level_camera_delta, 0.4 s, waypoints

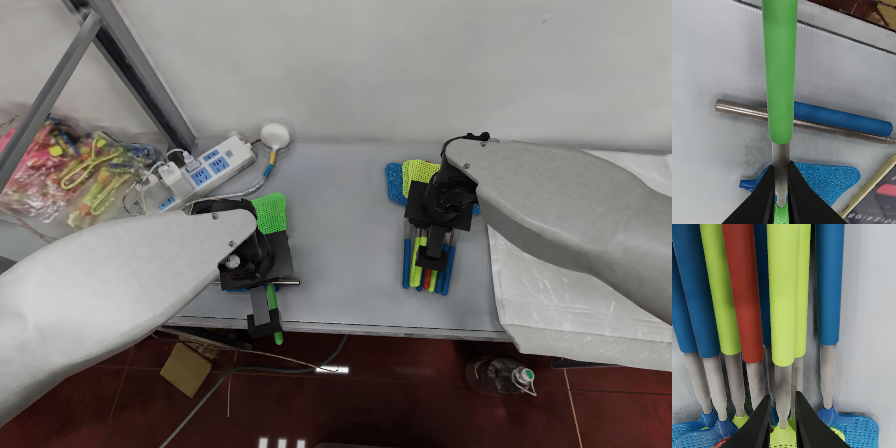R 158 536 261, 4 99 14, -97 0 25, 15. L -129 516 166, -4 99 15, -97 0 -24, 8. Base. Head 0 58. Camera 572, -2 90 44, 100 2 0

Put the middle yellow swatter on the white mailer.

R498512506500500500498 L500501499500500500492 B500500500
